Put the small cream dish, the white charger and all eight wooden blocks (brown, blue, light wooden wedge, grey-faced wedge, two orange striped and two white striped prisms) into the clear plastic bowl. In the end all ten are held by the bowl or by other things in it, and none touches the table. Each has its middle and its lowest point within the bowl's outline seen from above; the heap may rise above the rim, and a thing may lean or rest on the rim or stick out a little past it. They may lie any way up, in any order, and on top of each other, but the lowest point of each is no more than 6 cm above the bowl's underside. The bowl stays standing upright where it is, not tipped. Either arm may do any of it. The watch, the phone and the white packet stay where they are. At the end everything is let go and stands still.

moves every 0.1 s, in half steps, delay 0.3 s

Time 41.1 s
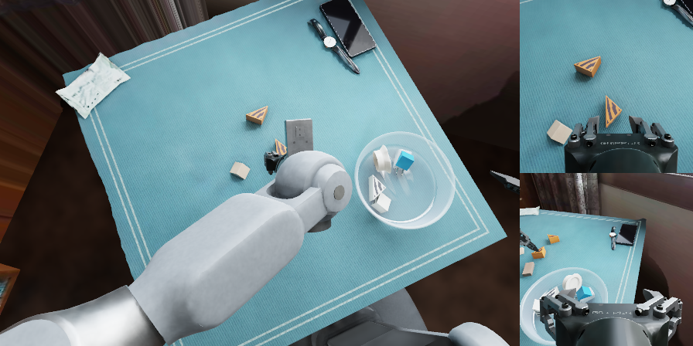C577 R611649294446558561577504564102e668609159 L513682303496591542600501507048e449581216

L500512504
L499522511501498498500
L495534515
L493542519
L494538517
L494530513
L495518511
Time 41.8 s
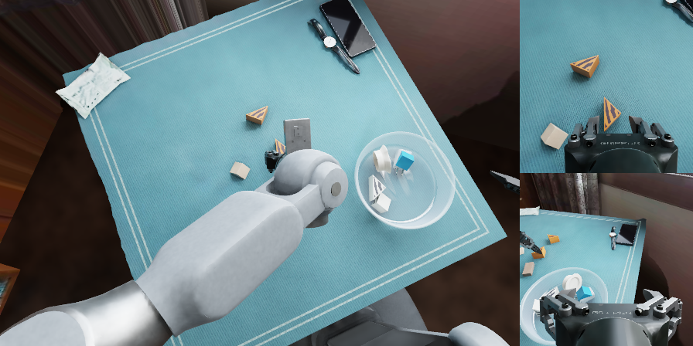C577 R611649294446558561577504564102e668609159 L513686306497590543600500507048e451583218

L497510505
L497504503502500501470
L499504502502500501470
L500504500500500500479
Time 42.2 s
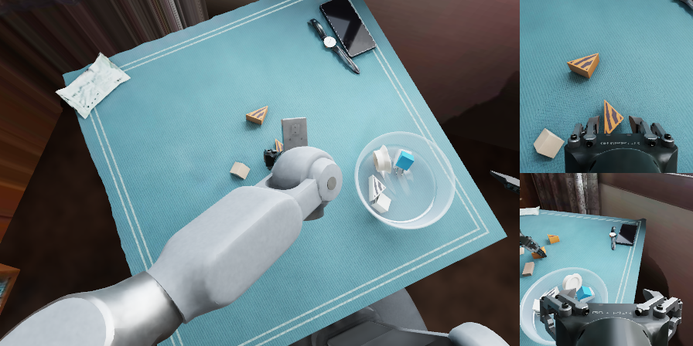C577 R611649294446558561577504564102e668609159 L513692308497590542600500507048e453586219

L499502497500500500490
L499502497500500500490
L499502497500500500490
hold
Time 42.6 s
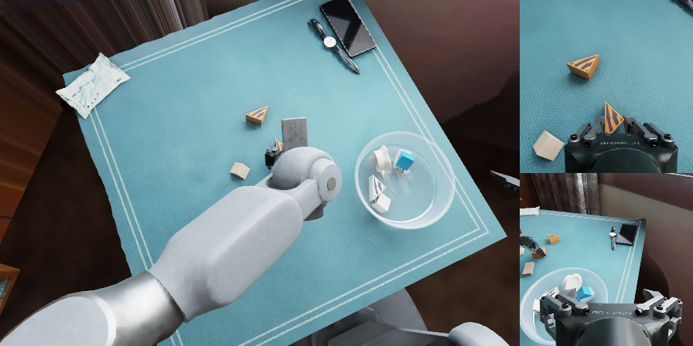C577 R611649294446558561577504564102e668609159 L513692308496590543600501507028e453586219

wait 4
L499486497
L501470498
L519434498502518501490
L537402497504534500490
L564408485507554499490
L588430472510570498490
L599460458508574497490
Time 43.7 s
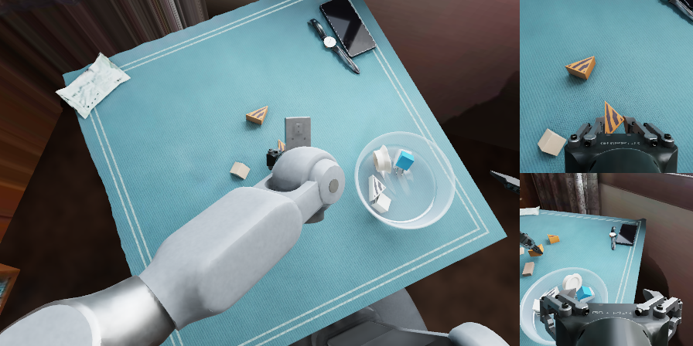C577 R611649294446558561577504564102e668609159 L514687306498591542600501502028e452583218

L599474458508572497490e501446516
L601486458506572496490e514444533
L602490461507574494490
L599498462507572494490
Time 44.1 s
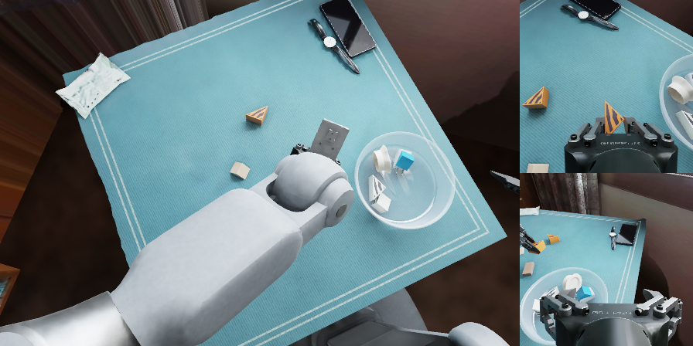C577 R611649294446558561577504564102e668609159 L533673300523588542588500452028e448573217

L596504465506572496490
L589514470504556495490e555478563
L575522480503536497490e554494554
L544532490502518501490
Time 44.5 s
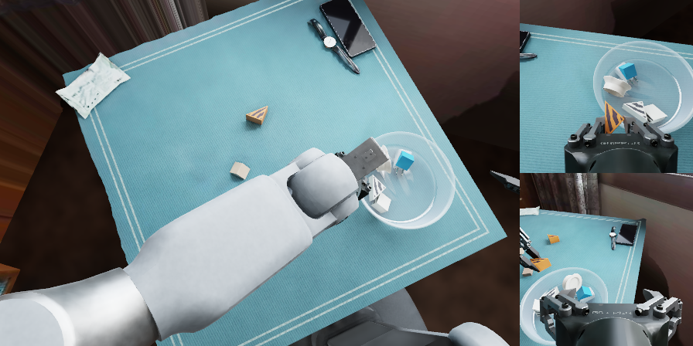C577 R611649294446558561577504564102e668609159 L555673289547584526550500413028e453565225

L525536498502506501490
L505528504
L502514505
L502504510503500499514
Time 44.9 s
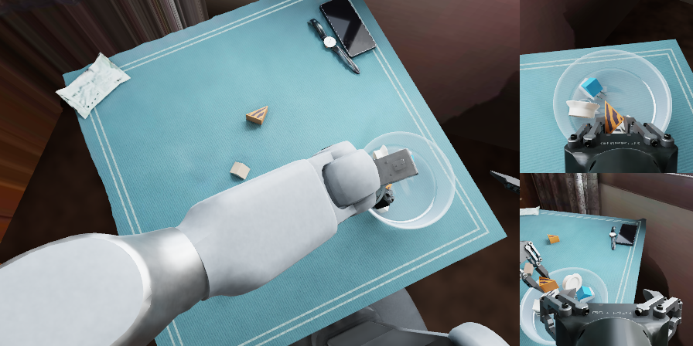C577 R611649294446558561577504564102e668609159 L568678284553583516528500404028e462564234

L502502505501500498509
L502500505500500500506
L501498507
L502496505
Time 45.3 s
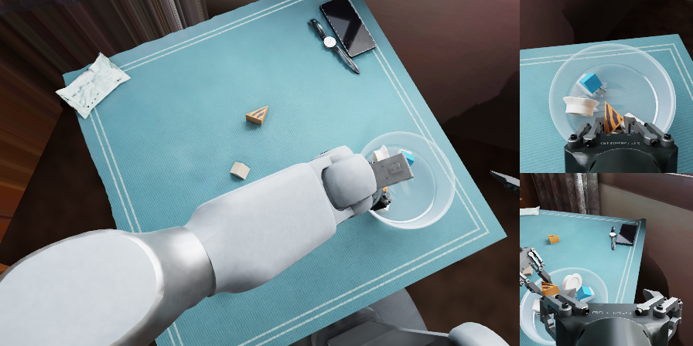C577 R611649294446558561577504564102e668609159 L569682284553583516528500404033e463567235

L503496503
L503496503
L502496505
L502496505
L503496503
L503496503
L502496505
L502496505
L503496503
L503496503
L502480505
L502466505
L496438505
L491422500
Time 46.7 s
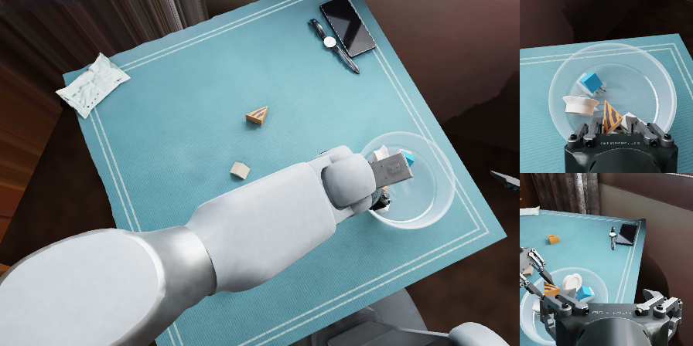C577 R611649294446558561577504564102e668609159 L569682284553583515528500404037e462566234

L454432481503504499500
L419452460503506499500
L386476445502508501500
L385480438501514498500
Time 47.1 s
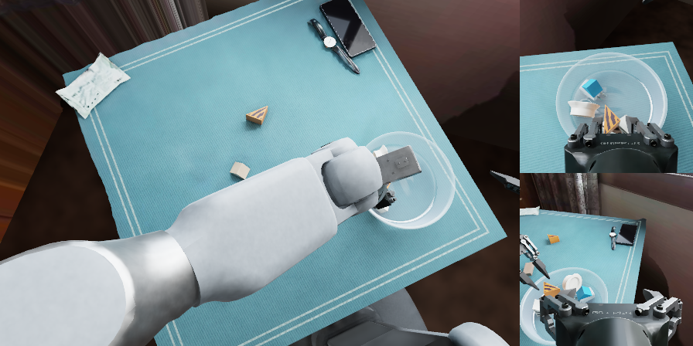C577 R611649294446558561577504564102e668609159 L566671283553583515528500404037e458560231

L377488437500514500500
L375492442502514501500e441494389
L377494441502516501506e447508385
L378496444501514498506
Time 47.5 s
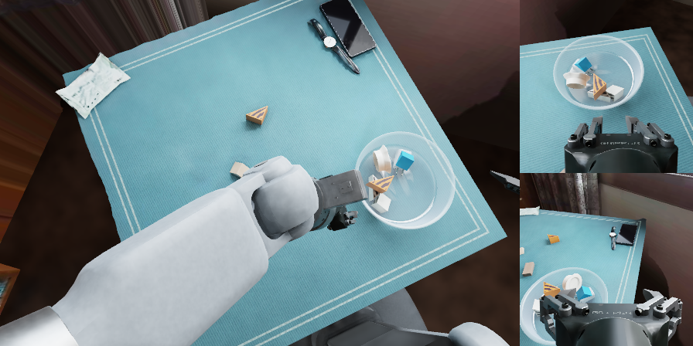C577 R611649294446558561577504564102e668609159 L544666271555583511520500402037e445552214

L376496445500514500508
L369496450502512501505
L371500449504512502506e481518399
L370506449502512501500e487528404
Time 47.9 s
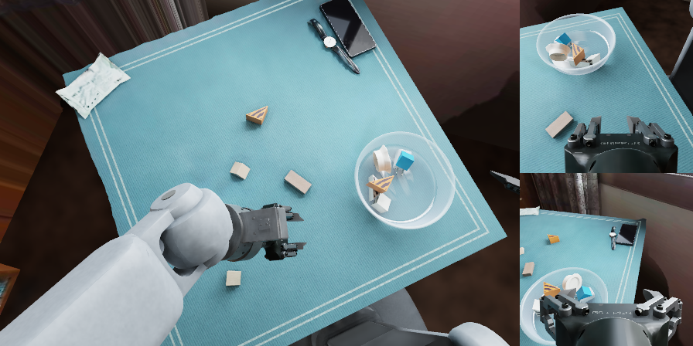C577 R611649294446558561577504564102e668609159 L519666257556583504508500400042e435552192

L378520448502512501500
L378536450504510502500
L415556456500506500500
L446572469
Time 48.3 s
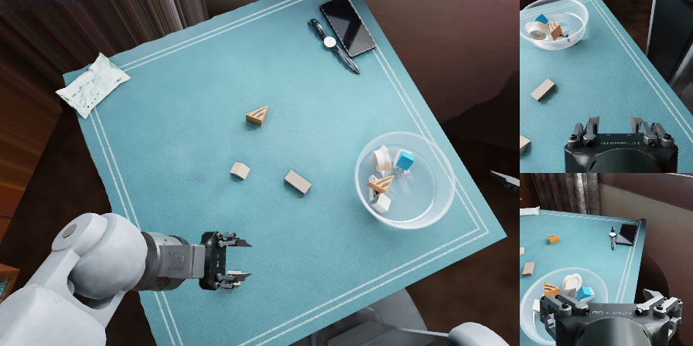C577 R611649294446558561577504564102e668609159 L493667244556583498496500400048e432554174

L481558489e500528509
L494538499e499524506
L502512510
L498502508
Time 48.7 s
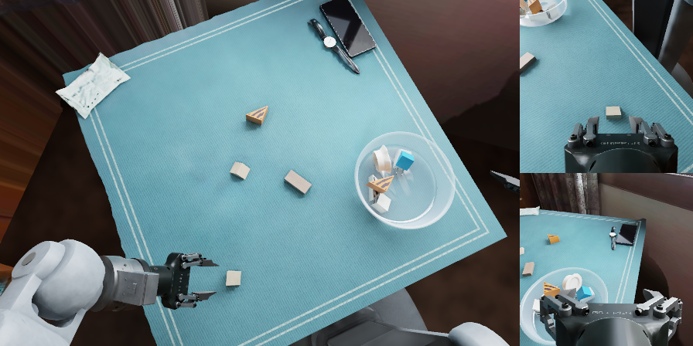C577 R611649294446558561577504564102e668609159 L479679235556583496492500400048e432557169

L498498510
L498498510
L500498509
L500496509
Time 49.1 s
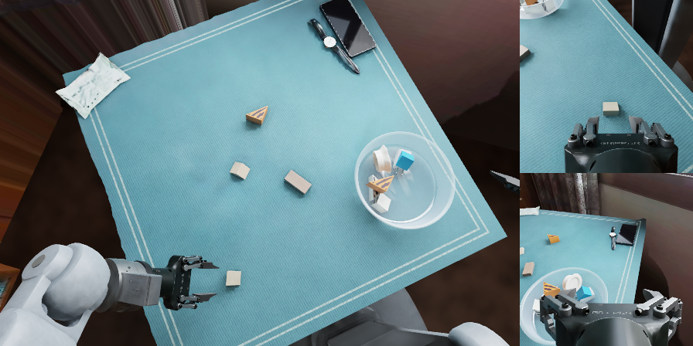C577 R611649294446558561577504564102e668609159 L479682235556583496493500400049e432560170

L500496509
L500496509
L500496509
L498496508
L499498506
L500498504
L498498504
L498498504
L498498504
L498498504
L498498504
L498498504
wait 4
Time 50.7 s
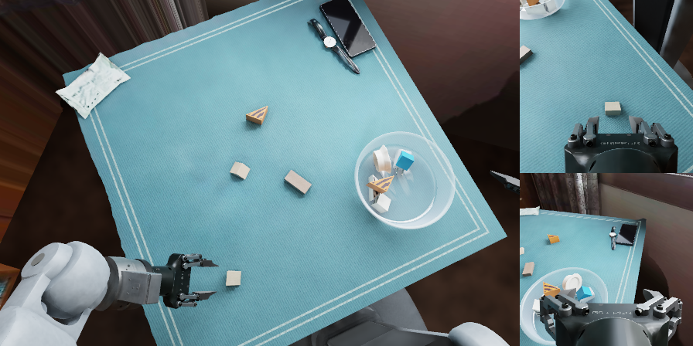C577 R611649294446558561577504564102e668609159 L479682235556583496493500400049e432560170

L509510500
L517522501
L528534496
L530542492
L527538490
L521530492
L511520494
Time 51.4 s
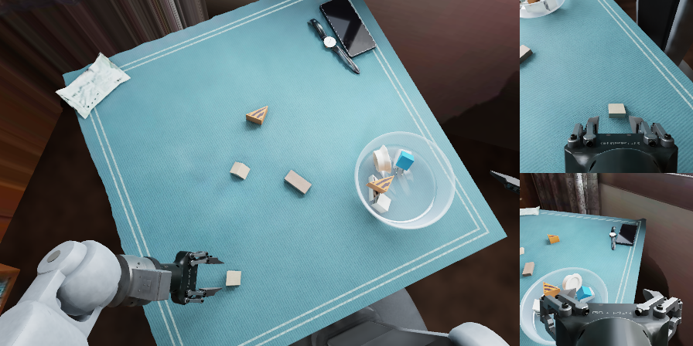C577 R611649294446558561577504564102e668609159 L482686237556583497493502400049e432561173

L507514494e501510498
L503510495499498502470e501508494
L502506496500498500470
L503502495500500500478
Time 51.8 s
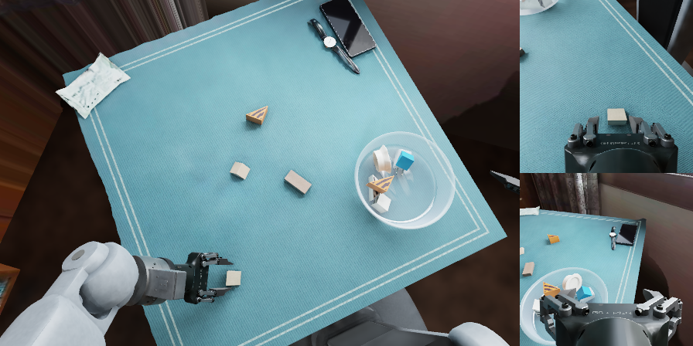C577 R611649294446558561577504564102e668609159 L486691236556583497492501400049e432563176

L503502495500500500491
L502502496498500499491
L500502496498500499491
L502502496
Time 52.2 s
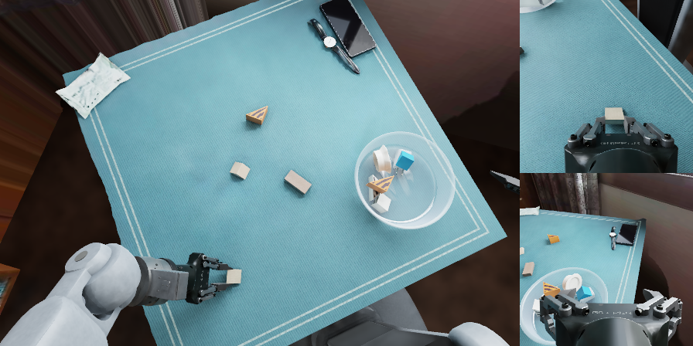C577 R611649294446558561577504564102e668609159 L486692236556583497493501400028e432564175

L502502496
L502502496
L502502496
L502502496
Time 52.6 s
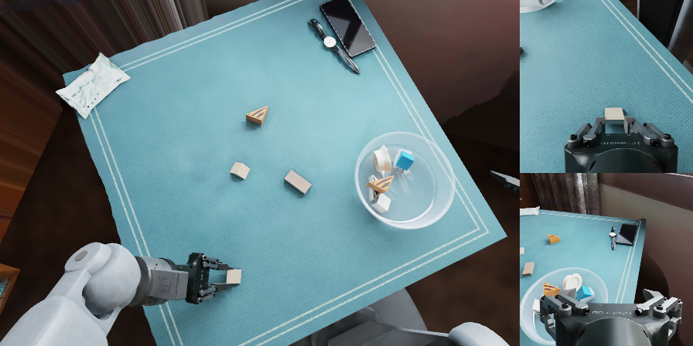C577 R611649294446558561577504564102e668609159 L486692236556583497493501400028e432564175

L502502496
L502502496
L502502496
hold
L502486496
L501470498
L525438514
L547418526
L591422542503502497490
L616442549503502495490e503510532
L635464551503504495490e506528558
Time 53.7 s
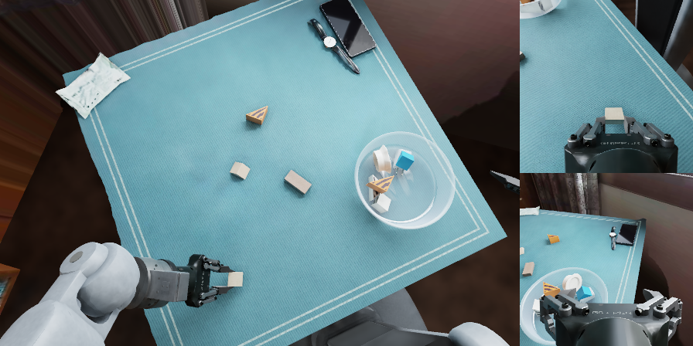C577 R611649294446558561577504564102e668609159 L487687235555583496493499400028e432562173

L635478551501504494490
L636488549501504494490
L632494552503502495490
L631498550500502496490e533552586
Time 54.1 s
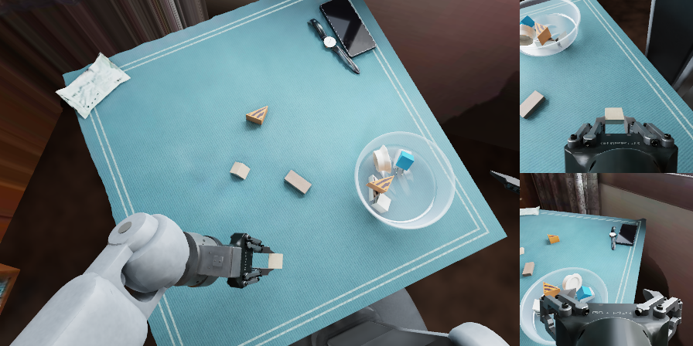C577 R611649294446558561577504564102e668609159 L511675246558582496493500400028e433564181

L630496551500504496490e542562585
L629496555501502494490
L628498557501500494490
L626502556500502496490
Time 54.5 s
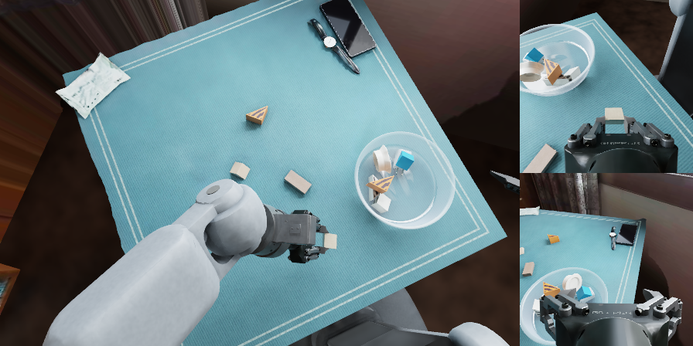C577 R611649294446558561577504564102e668609159 L539674255560580495491500400028e439571200

L625504558e576562579
L622516561502500496490e584570567
L623526557
L592544549
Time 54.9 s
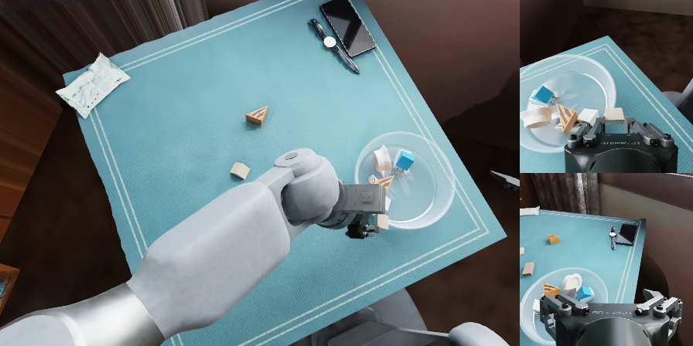C577 R611649294446558561577504564102e668609159 L566674266563577493488500401028e452581219

L566552539501498498490
L526556525e541544508
L507552514e524538496
L498530510
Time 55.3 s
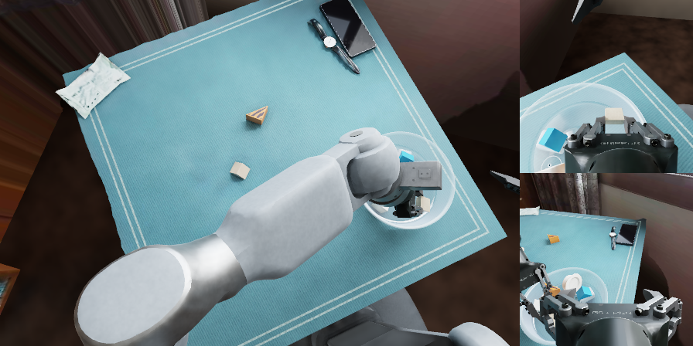C577 R611649294446558561577504564102e668609159 L587679274565576493487501401028e468592231

L501514507
L499506506500500500514
L498504504500500500509
L498502504500500500506
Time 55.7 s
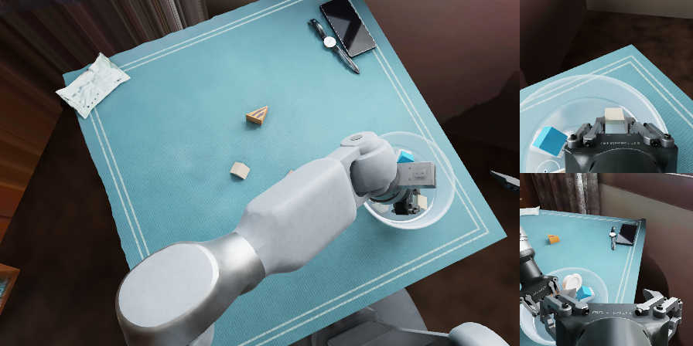C577 R611649294446558561577504564102e668609159 L591689276565576493488501401028e473599231

hold
hold
hold
hold
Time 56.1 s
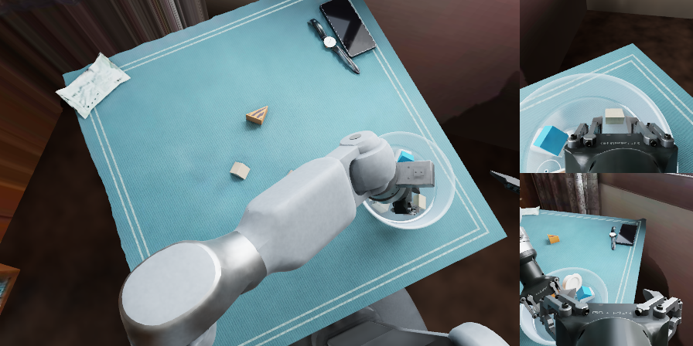C577 R611649294446558561577504564102e668609159 L591690277565576493488501401037e474599232

L499484502
L499468502
L493436506
L487418509
L449424529502494501500
L414440544504492502500e447470471
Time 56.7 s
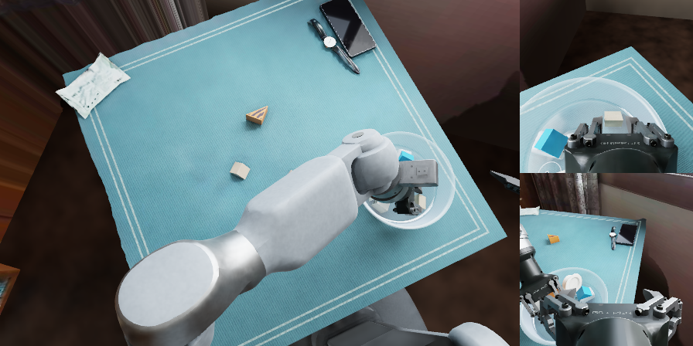C577 R611649294446558561577504564102e668609159 L591686276565576492488500401037e473598231

L380466559502484505500e440478459
L376476564500478504500
L371488566500476504500
L367492569502476505500
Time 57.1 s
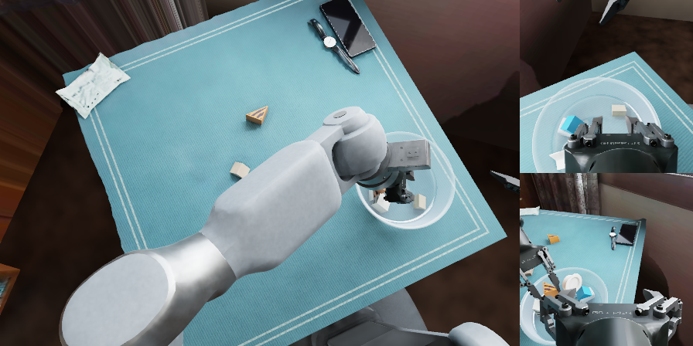C577 R611649294446558561577504564102e668609159 L579673282565576496492501400037e464591228

L370494568501476507506
L370494568499474506506
L369496569500474504508e478500470
L365498568500474504505e483504475
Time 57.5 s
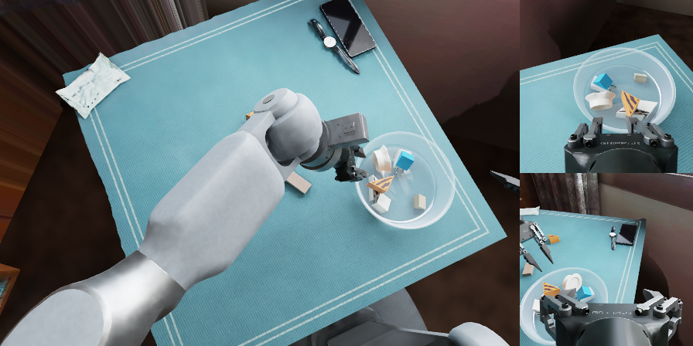C577 R611649294446558561577504564102e668609159 L553672295562579505508500400037e455587221

L366502566500474504506
L366504566499476506500
L364508570499478506500
L365514574500478504500
